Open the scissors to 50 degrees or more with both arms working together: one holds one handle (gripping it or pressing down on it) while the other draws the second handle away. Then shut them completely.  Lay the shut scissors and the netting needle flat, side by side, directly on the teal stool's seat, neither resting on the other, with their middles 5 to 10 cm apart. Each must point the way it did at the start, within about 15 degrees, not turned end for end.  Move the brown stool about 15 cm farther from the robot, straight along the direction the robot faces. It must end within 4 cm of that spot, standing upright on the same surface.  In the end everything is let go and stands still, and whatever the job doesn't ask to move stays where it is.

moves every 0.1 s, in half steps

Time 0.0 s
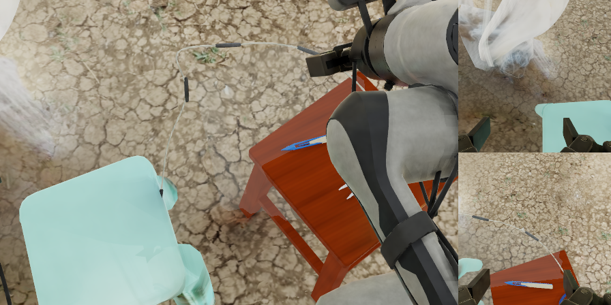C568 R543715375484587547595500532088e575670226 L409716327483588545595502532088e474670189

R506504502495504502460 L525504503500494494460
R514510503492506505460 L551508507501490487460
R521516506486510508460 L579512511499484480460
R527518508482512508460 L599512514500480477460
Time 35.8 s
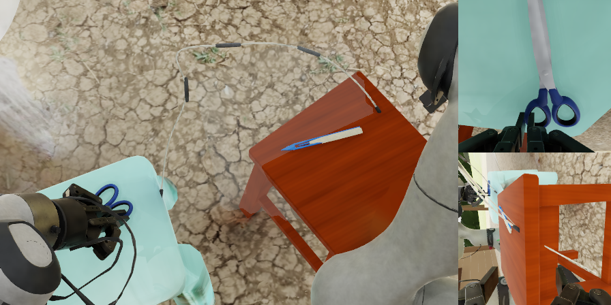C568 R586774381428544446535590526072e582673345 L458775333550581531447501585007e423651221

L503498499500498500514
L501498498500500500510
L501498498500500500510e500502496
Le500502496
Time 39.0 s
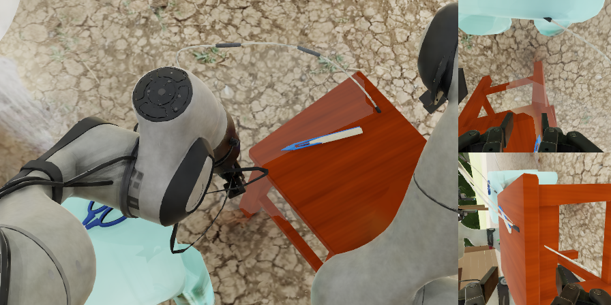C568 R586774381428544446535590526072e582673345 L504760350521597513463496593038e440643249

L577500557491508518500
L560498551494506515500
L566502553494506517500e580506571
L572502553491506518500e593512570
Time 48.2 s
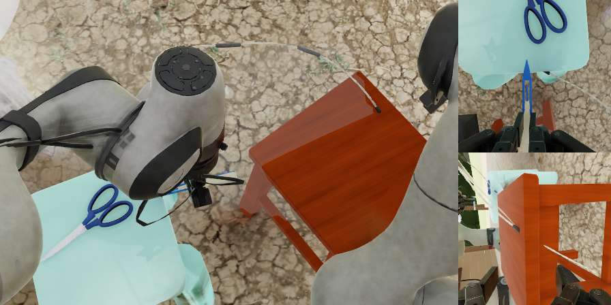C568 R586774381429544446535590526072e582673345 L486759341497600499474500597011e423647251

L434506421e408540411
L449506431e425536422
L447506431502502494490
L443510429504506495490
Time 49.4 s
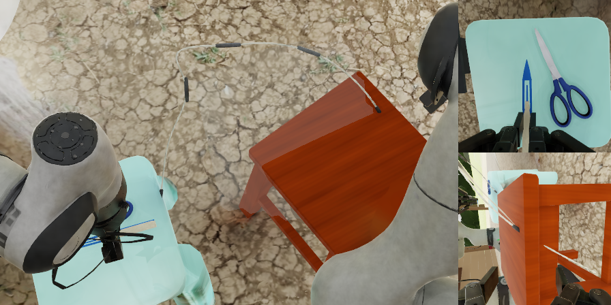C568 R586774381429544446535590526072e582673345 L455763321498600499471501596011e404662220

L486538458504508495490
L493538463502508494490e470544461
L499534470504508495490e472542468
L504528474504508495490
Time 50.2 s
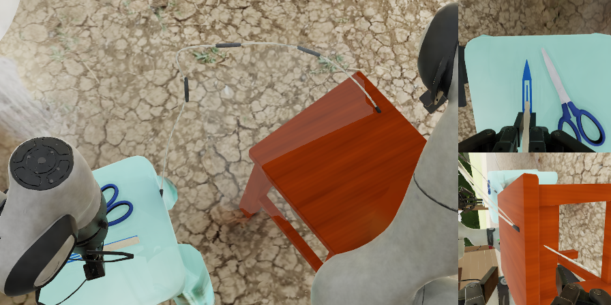C568 R586774381429544446535590526072e582673345 L448768317498600498471501596011e402666214

L510520478503508497490e474536479
L515516482504508495490e472536483
L521512484504508495490
L525510484504508495490
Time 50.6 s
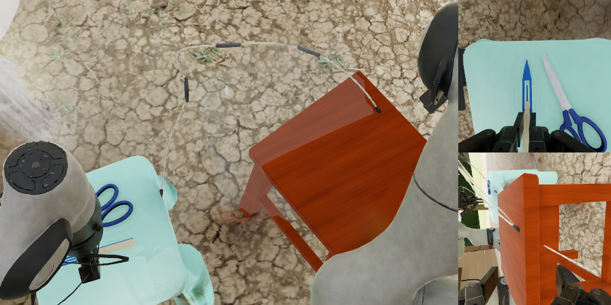C568 R586774381429544446535590526072e582673345 L447769316498600499471501596011e402668212

L527510485504510495490
L527510485503510497490
L525510486501508496490
L520506493501506496490
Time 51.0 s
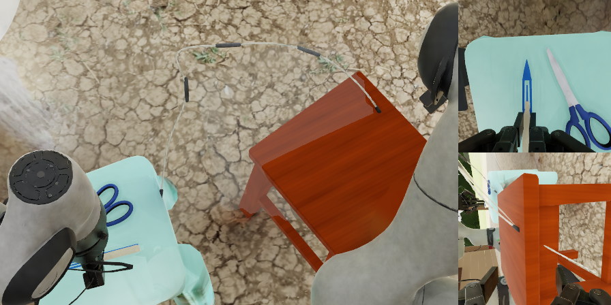C568 R586774381429544446535590526072e582673345 L449771315499600499474500596011e400670211

L511502498
hold
hold
L495500502
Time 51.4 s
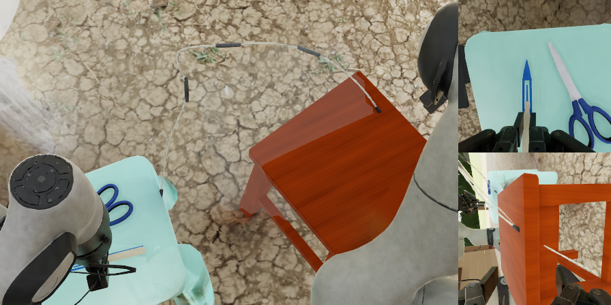C568 R586774381429544445535590526072e582673345 L451771314501600500475500597011e399672211

L496500500
L496500500
L496500500
L496500500
L495500502
L495500502
L495500502
L495500502
L495500502
L495500502
L497500503
L497500503
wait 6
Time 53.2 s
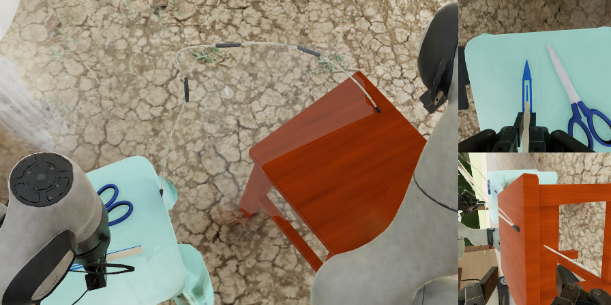C568 R586774381429544445535590526072e582673345 L450771314500600500475500597011e399671211

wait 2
L499502502
L496506500
L493508502
L493514502
L493520502
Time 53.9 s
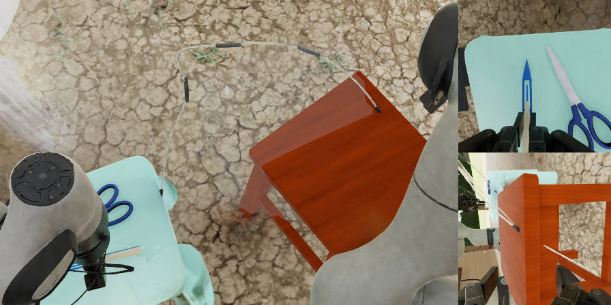C568 R586774381429544445535590526072e582673345 L449771314499600499475501597011e399670212

L495522502e492506505
L497526501e489506506
L502528501
L511526500
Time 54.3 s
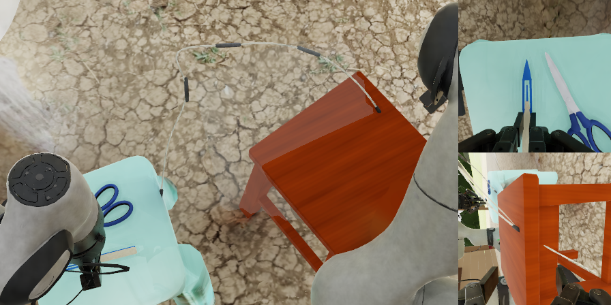C568 R586774381429544445535590526072e582673345 L447774315499600499474501597011e399670213

L513524499
L514524497
L515526495
L515526495e484510509
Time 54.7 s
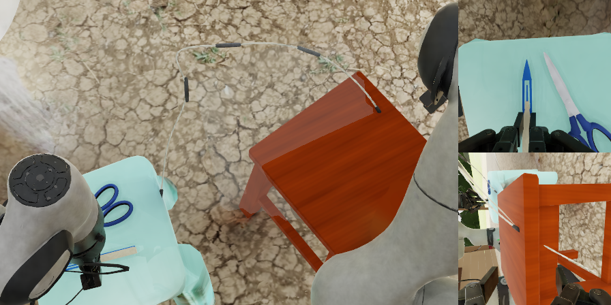C568 R586774381429544445535590526072e582673345 L447775315498600499474500597011e399669214

L515528495e481514510
L517526494
L519524494
L500500500500500500490
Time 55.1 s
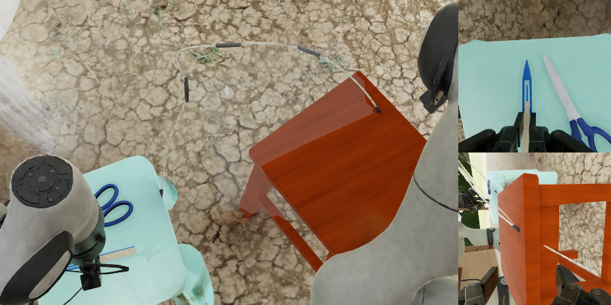C568 R586774381429544445535590526072e582673345 L446777315498600499474500597011e398670215

hold
L500498500
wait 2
L503500497e499502497
L503500497e501502498
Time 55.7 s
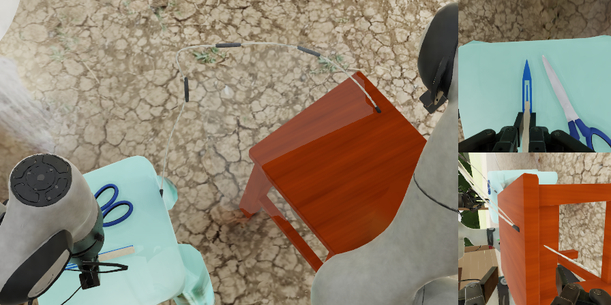C568 R586774381429544445535590526072e582673345 L446776316498600499474500596011e398670215

L503500497500502500520
L503500497500502500520
L503500497500502500520
L503500497500500500509
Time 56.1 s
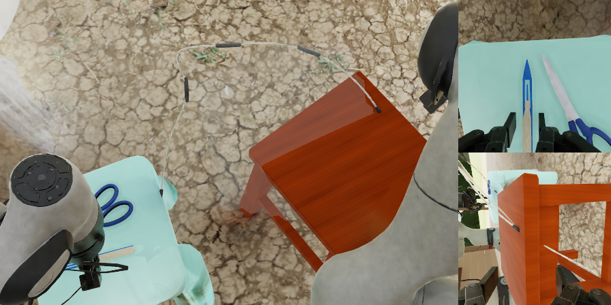C568 R586774381429544445535590526072e582673345 L446776316497600499474500597031e398670215

L503500497
L503500497
L503502497
L503502497
L503502497
L503502497
L503502497
L501488496
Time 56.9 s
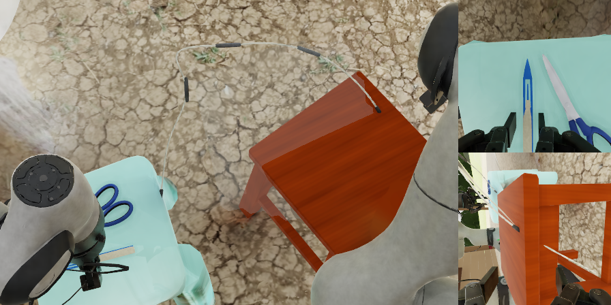C568 R586774381429544445535590526072e582673345 L446776315497600499474500597031e398669215

L501472498
L506446500500504496500
L509420504501506492500
L520408510505518481540
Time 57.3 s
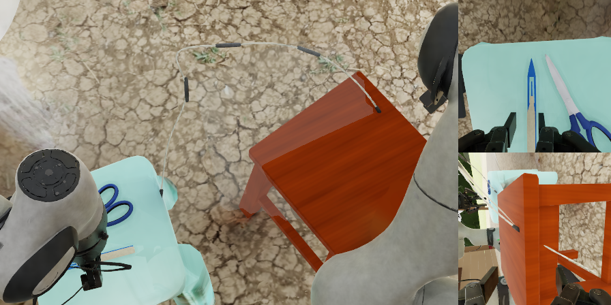C568 R586774381429544445535590526072e582673345 L447771315495600498475501597031e398670214

L531404514509532471540
L547414518512542464540e428606475
L560422516513548460528e423608490
L573434517514550458516
